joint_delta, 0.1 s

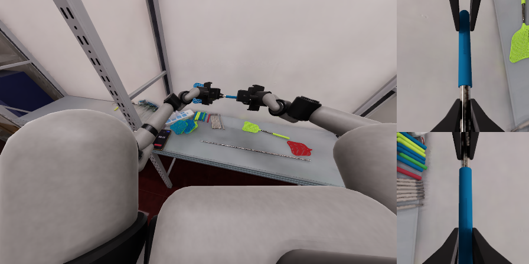R joints -15 76 -14 -142 -1 19 -19, 559 -139 257, 78 48 -39, 49 -11 86, 11. L joints -28 24 -22 -98 -16 -27 -50, 592 -53 251, 27 -92 -28, -49 12 -86, 8. Torso joints 508. Base. Camera 64 62 530, 70 1 -72, 0 -100 -1

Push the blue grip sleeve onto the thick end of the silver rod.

R501501502498498498504489 L500499500501500500500492 B500500500
